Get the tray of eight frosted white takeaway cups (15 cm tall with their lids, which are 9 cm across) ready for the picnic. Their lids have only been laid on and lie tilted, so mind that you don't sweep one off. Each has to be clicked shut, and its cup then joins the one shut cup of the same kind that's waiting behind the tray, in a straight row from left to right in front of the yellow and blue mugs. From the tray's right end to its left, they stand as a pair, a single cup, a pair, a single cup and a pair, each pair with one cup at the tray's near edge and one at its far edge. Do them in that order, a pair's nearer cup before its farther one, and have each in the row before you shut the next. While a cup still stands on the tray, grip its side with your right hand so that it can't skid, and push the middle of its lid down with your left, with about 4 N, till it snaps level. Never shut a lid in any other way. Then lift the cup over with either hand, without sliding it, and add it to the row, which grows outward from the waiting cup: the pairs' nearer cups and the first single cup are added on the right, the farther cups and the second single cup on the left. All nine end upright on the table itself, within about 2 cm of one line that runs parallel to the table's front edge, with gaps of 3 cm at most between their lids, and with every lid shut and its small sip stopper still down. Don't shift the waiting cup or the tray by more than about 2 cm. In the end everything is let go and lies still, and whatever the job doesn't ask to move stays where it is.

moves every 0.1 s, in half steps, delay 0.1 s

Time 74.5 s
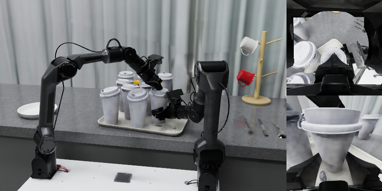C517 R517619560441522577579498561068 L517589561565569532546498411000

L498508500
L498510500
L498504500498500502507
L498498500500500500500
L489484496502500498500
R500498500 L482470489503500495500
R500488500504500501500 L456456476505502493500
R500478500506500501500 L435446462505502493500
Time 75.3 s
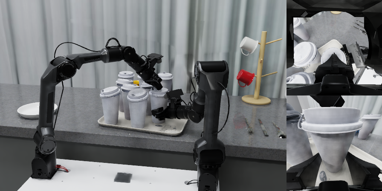C517 R517619560441522577579498561068 L515586559566568533546498411000

R500462500512500500500 L412458446503502495500
R500446500516500501500 L398472439
R507432507521500504500 L405496444
R513422516524500505500 L417512451496498499500
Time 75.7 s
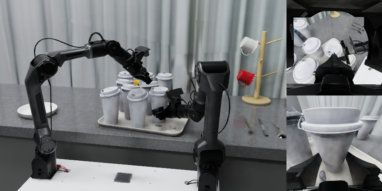C517 R518618560442523578580495560068 L503579551568564534545500411000

R534424536520502506500 L445520468
R550426557518504507500 L468522482
R571434580512506508500 L489518496
R580444596507506507500 L496518503
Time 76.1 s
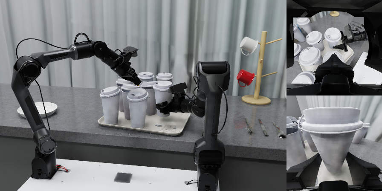C517 R526611567445520581581491558068 L493578545569564534545499411000

R586452611505508507500 L501516504
R583456618505508507500 L501516504
R576462625508512509500 L501516504
R573468630507518507500 L501516504
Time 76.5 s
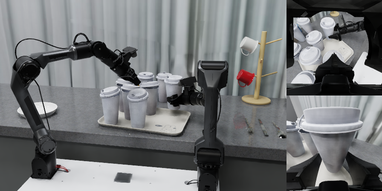C517 R537610583448521583584493554068 L493579545569564534545499411000

R568474637507524507500 L501514504
R569476641505528505500 L503510504
R563476640507528507500 L502508502
R556474638508526509500 L502506502
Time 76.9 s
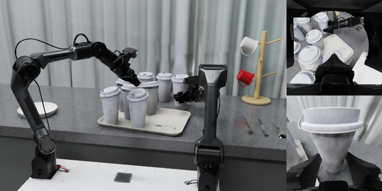C517 R549616608460524588590494543068 L493579545569564534546498411000

R542468620510520508500 L502506502
R533462604510516508500 L502506502
R523454573511512506500 L500504502
R518456549509508502500
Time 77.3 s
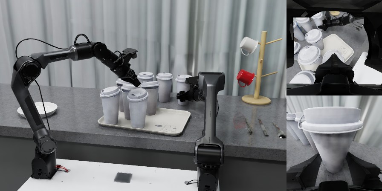C517 R553620624466524591593497536068 L493580545569565534546498411000

R513454524508506500500
R513456512508504500500
R511456504508504498500
R511456504508504498500
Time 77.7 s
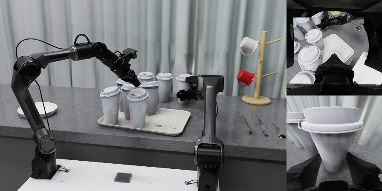C517 R554620628467523592594498534068 L493580545569565534546498411000

R511456502508504498500
R511456502508504498500
R509458502508504498500
R509460502508502500500
R504462501508502500500
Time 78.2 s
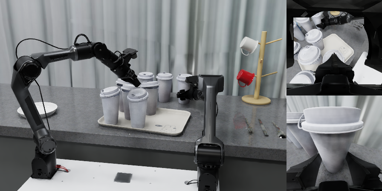C517 R554620629468523592594497533068 L493580545569565534546498411000

R502464500508500500500
R500468500506500501500
R498478500
R498488500
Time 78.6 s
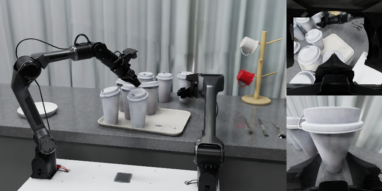C517 R555616629469522593594496532068 L493580545569565534546498411000

hold
hold
hold
R494502501
R488506502500496500500
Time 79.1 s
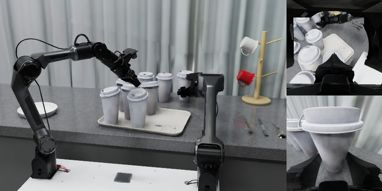C517 R555615629469521593595496532068 L493580545569565534546498411000

R484512503
R478520504496494501500
R480530504494494501500
R482538504494496501500
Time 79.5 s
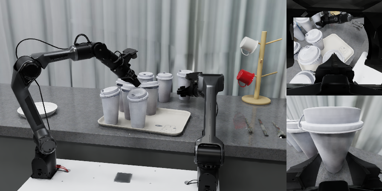C517 R554615630469520593594496533068 L493580545569565534546498411000

R486538503494496501500
R488536502494496501500
R490528500
R490520500
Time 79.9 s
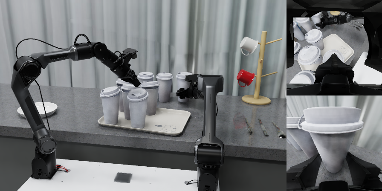C517 R554618630469522592594497533068 L493580545569565534546498411000

R489516498498496500515
R491514496498498500515
R495510485496498501516
R501506475496500501508
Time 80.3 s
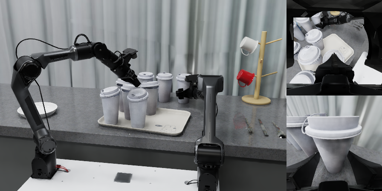C517 R554618630468522592594498533085 L493580545569565534546498411000

R509492453494502499500
R518476435494504499500
R524458414496506499500
R523450400496506499500
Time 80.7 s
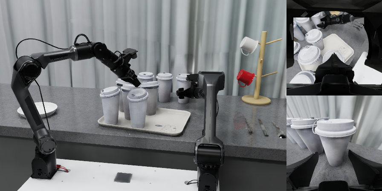C517 R556613621471524593595498531089 L493580545569565534546498411000

R518442386494504499500
R513438379494502499500
R503442373494502499500
R495452373
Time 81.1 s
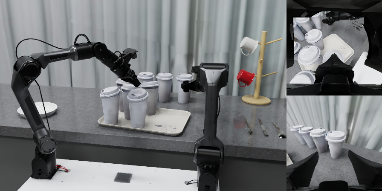C517 R558600604473523594596497528089 L493580545569565534546498411000

R475472374496500503500
R463488377497500505500
R444516383499500506500
R431536387502500508500
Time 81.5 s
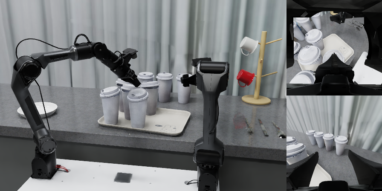C517 R552587580473518594596496529089 L493580545569565534546498411000

R422564393502496508500
R425582399499496506500
R426600405497492505500
R422610407495490503500
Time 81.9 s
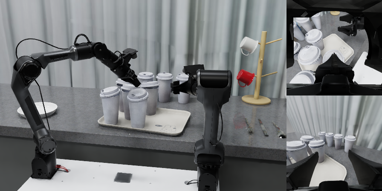C517 R539591563468511594595497532089 L493580545569565534546498411000

R411610414492482500500
R402604416492476500500
R391594424489470496500
R383588427489466494500
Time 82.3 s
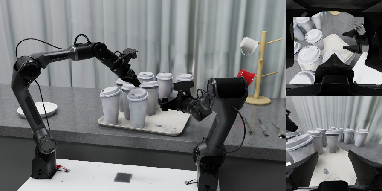C517 R524604547459511590591498542089 L493580545569565534546498411000

R394574440490468492500
R407570451490472492500
R432560467492478489500
R448552476494482489500
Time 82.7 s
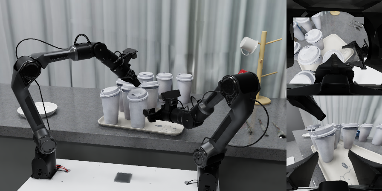C517 R509610536445513582583500556089 L493580545569565534546498411000

R467544486496488489500
R478540490498490488500
R485538495498492488500
R485538495496492491500
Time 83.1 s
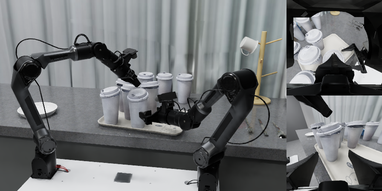C517 R506611535442513581581501558089 L493580545569565534546498411000

R484538493496492489500
R484536493496492489500
R489530494498492490500
R491520496499494494500
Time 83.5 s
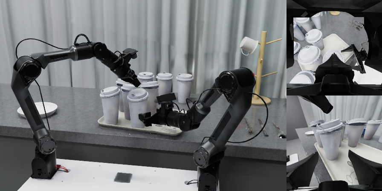C517 R505614535442516580581500559089 L493580545569565534546498411000

R493512495
R498504500
hold
hold
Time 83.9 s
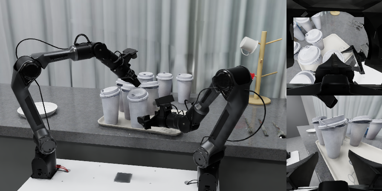C517 R504616534440517578579497561089 L493580545569565534546498411000

hold
R495500505 L500500500502500500490
R490502512
R477500527498498498500 L500500500
R465494542 L502498500
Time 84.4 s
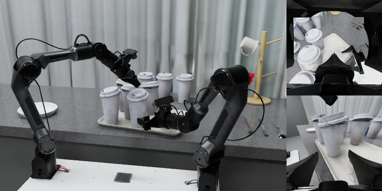C517 R503618535440520578579498561089 L493581545568565533546498411000

R458490547 L502502500500500500500
R461492549 L502508500498500502500
R464486546 L502516500
R467482541 L502522500497500507500
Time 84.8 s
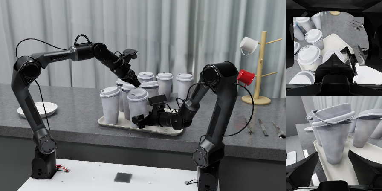C517 R497619541440521577578498562089 L493581545568565534546498411000

R477482529 L502522502497500507500
R485484519 L502520502497500505500
R494484511 L500514500
R497482507 L500510500
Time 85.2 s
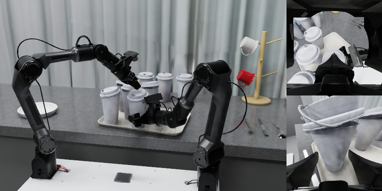C517 R494619545440522577578498562089 L493584546567567533546498411000

R499486504502500502482 L502506498
R500490502502500500482 L502504498
R500492500500500500483 L502504498
R500494500500500500491 L502504498
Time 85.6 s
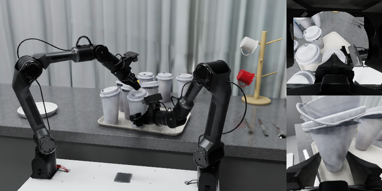C517 R494620545440522577578498562068 L493584546567567533546498411000

R500494500500500500495 L502504498
R500494500
R500494500
R500494500
R500494500500500500507
R500494500
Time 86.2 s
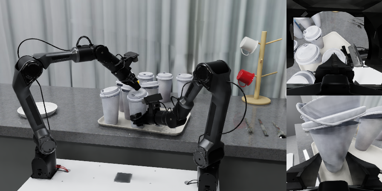C517 R494619545440522577578498562067 L493584546567567533546498411000

R502496500
R500496500
R500496502
R500496502
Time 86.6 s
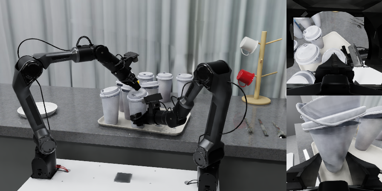C517 R494619545440523576578498562067 L493584546567567533546498411000

R500496502
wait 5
R500500500 L500506500500500502500
R500504500 L500512502499500504500
R500504500 L500516502
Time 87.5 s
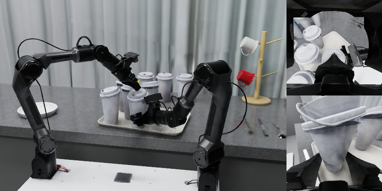C517 R494619545440523576578498562067 L493585545566567532546498411000

R500504500 L500518502499500504500
R500504500 L500518500497500505500
R500506500 L500518502
R500506500 L500518502499500504500
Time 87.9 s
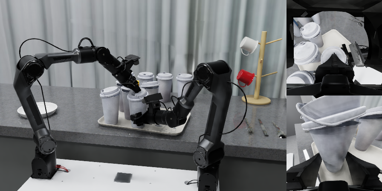C517 R494619545440522577578498562067 L493587546565569531546497411000

R500506500 L498520500497500505500
R500504498 L498524500497500507500
R502504498 L496528499497500507500
R502504498 L496532499496500509500
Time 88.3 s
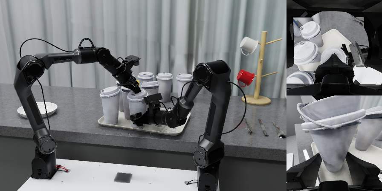C517 R494619545440522577578498562067 L494588546565570531546497411000

L494536499494500509500
R502504498 L493534497494500509500
L493534497496500509500
L493538497494500511500
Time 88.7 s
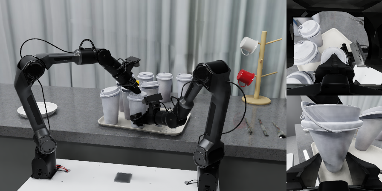C517 R494619545440522577578498562067 L494589546564570531546497411000

L491544498493500514500
L491544496493500514500
L491548496493500514500
L489554496491500516500
R500500500 L500500500500500500500
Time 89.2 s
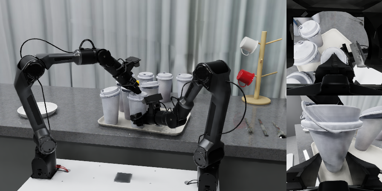C517 R494619545440522577578498562067 L494589546565570531546497411000

hold
L498506500
L498508500
L498502500500500502507
L498496500502500500500
L499476506502498498500
R500498500500500500500 L498456511503494495500
R500488500503500504500 L503434534507488493500
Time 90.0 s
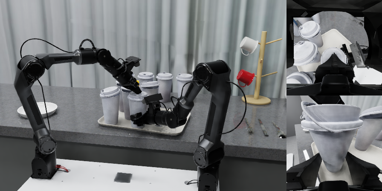C517 R494619545440522577578498562067 L494587546565569532547497412000

R500478500505500505500 L505420556509484492500
R500460500510500508500 L514430589507482495500
R500446500512500510500 L517444615504482497500
R512442508515504511500 L527472633502484498500
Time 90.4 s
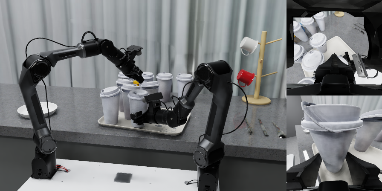C517 R494617545439519577578498562067 L498578555565565539553498415000

R521440514514508509500 L536494638502486500500
R547448531510516508500 L538506619502488500500
R566454542507522505500 L535510601502490498500
R593462559505526503500 L520500567504492497500
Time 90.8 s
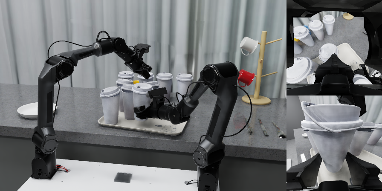C517 R501610549445514582583497556067 L506582579560567543560498420000

R607466568502526502500 L509486545505492495500
R617468576502520502500 L498472521507494495500
R620470578500512502500 L492462510507496493500
R618472580500506502500 L489458504507498493500
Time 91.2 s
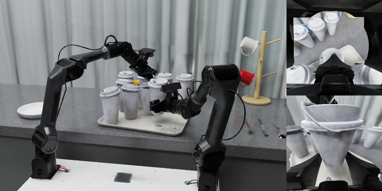C517 R521607560457515589590495544067 L509586584558569544562498422000

R617476583501504504500 L488456502509498492500
R613480587501504504500 L488456502507498493500
R615482593501504506500 L488456502507498493500
R612488600501506506500 L490460502507498495500
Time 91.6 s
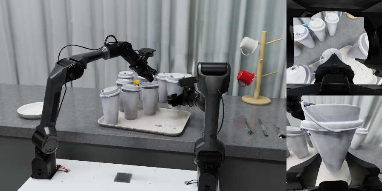C517 R540605574460517590591493542067 L508585585558568545563498422000

R611492604502508508500 L491468498505500495500
R610494611502510508500 L493480497
R611496615502510508500 L496490499
R607496617502512508500
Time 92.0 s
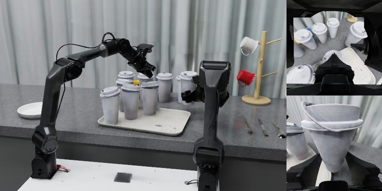C517 R555608589462519590591493540067 L507580585560565547563498422000

R603498618504512507500 L502504500
R595500618503512505500 L502504500
R591502618503514505500 L502504500
R578502607501514504500
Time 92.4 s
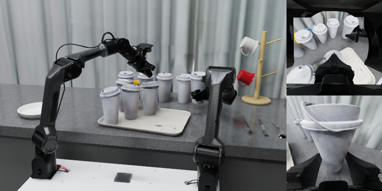C517 R570613607463520591592494539067 L507580585560565547563498422000

R568496595503514504500
R551484569503512505500
R541474551505512505500
R530460529507512505500
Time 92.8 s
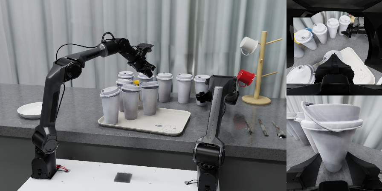C517 R577620621464523590592494538067 L507580585560565547563498422000

R526456517509514504500
R523456512509514504500
R523456512507514505500
R523456512507514505500
R523456512507514505500
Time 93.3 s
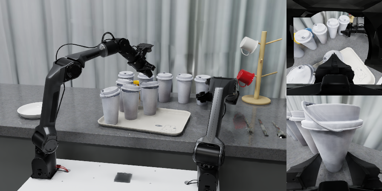C517 R578620622464523590592494538067 L507580585560565547563498422000

R518458509509512504500
R511460506507508505500
R507466503507504503500
R502478500
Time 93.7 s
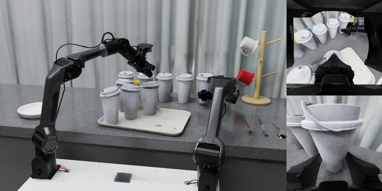C517 R580616624469520593594496533067 L507580585560565547563498422000

R500490498
R500496498
hold
hold
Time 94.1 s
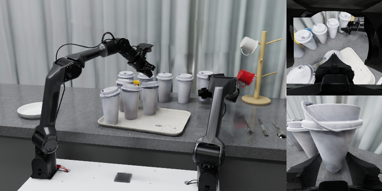C517 R581615624469519593594495532067 L507580585560565547563498422000

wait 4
R494506501
R490510502498498500500
R486518503496496501500
R482526504496496503500
R485532505495496503500
R487538505493496504500
R489538504493496504505
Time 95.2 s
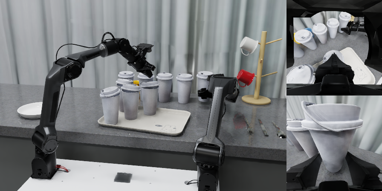C517 R580617624469520593594496533067 L507580585560565547563498422000

R491532504495496503500
R489526504
R488518502
R490514500498496500518
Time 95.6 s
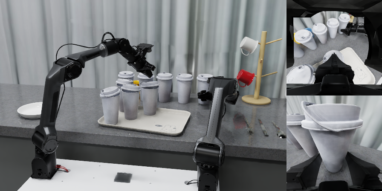C517 R580619624469521592595498533067 L507580585560565547563498422000

R490510500498498500518
R495506487498500500517
R499500476496502501506
R504492450
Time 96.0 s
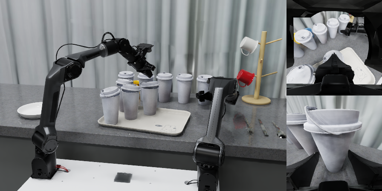C517 R580619623469522592595499532088 L507580585560565547563498422000

R511482431494502501500
R503482402494498499500
R491482384494492499500
R460492371493484497500
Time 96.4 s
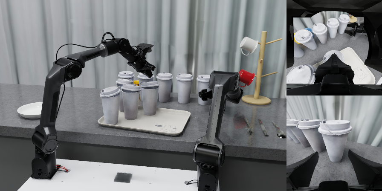C517 R582613609470524593595500530089 L507580585560565547563498422000

R438500365493480497500
R409510371494478499500
R394516376494480499500
R374522393496484501500
